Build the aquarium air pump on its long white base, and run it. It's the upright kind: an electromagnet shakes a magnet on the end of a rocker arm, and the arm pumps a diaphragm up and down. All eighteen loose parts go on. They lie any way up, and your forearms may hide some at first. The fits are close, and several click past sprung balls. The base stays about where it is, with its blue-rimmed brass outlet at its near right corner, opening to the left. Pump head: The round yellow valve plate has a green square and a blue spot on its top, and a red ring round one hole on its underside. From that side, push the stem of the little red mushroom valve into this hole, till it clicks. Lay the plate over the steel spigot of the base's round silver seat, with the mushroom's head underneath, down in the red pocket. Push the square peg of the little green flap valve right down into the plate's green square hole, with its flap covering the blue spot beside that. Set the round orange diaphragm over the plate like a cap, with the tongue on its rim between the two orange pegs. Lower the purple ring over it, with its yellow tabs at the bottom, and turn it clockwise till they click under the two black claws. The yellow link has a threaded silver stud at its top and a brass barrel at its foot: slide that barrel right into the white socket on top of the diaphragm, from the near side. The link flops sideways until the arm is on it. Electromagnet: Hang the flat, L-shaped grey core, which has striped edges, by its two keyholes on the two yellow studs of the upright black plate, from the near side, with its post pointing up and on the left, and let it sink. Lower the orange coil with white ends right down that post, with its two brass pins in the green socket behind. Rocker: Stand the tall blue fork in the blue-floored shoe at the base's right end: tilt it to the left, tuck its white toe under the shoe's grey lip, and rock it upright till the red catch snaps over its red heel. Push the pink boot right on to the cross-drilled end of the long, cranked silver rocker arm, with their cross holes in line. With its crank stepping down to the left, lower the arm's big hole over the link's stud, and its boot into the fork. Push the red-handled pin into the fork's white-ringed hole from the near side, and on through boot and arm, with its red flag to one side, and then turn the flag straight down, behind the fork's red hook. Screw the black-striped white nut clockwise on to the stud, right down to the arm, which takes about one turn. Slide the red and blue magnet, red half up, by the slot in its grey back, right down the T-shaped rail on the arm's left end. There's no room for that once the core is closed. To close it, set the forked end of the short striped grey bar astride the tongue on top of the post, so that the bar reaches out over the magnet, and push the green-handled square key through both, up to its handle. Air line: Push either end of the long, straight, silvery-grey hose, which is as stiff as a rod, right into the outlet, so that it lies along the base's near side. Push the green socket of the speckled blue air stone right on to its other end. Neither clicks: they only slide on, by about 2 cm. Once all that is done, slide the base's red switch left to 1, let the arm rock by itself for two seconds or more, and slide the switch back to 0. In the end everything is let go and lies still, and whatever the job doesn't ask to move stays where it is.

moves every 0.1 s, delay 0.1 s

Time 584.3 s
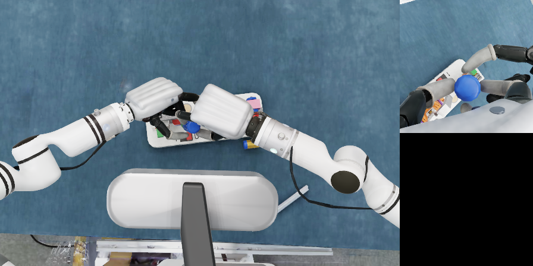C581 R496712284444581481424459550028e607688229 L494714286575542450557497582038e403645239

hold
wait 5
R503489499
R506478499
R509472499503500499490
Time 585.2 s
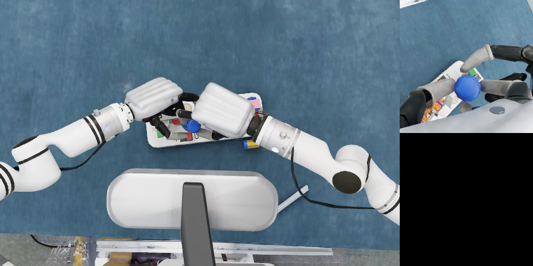C581 R496709284443580480425459551028e609685230 L495714286575542450557497582038e403645239

R510473498502500498490
R513463498503499498490
R516452498503499498490e516453499
R517448496
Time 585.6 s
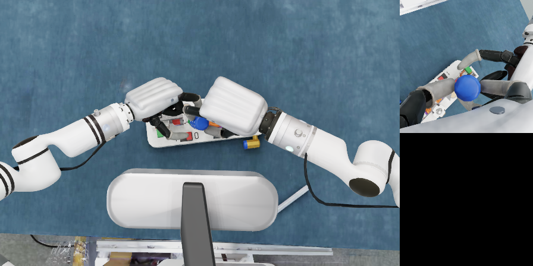C581 R501692283443580481424458551028e616668232 L495714286575542450557497582038e403645239

R518451495
R525454494
R530455493
R533469491
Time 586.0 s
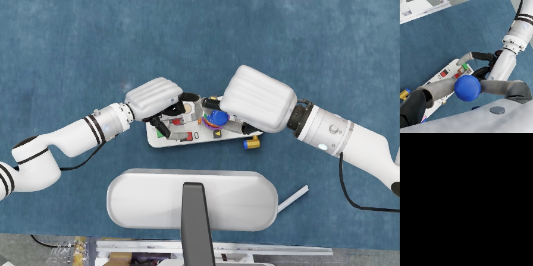C581 R509675282444581482424458550028e620660228 L495714286575542450557497582038e403645239

R534482492
R534489492
R534493492
R536498491
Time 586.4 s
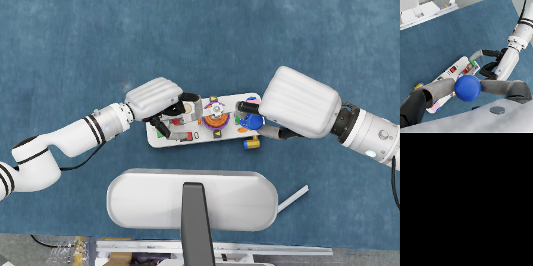C581 R524667278445581482423459549028e624664218 L495714286575542450557497582038e403645239

R536501491
R522500494
R522500494
R530500493
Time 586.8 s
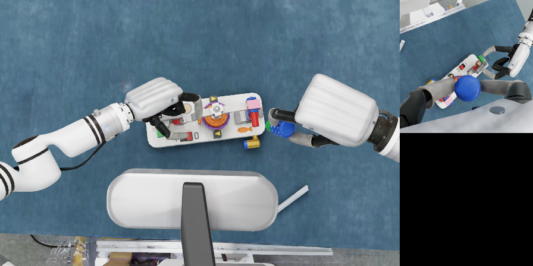C581 R534667275445581482424459550028e625668211 L495714286575542450557497582038e403645239

R537500493
R522500494
R522500494
R530501492
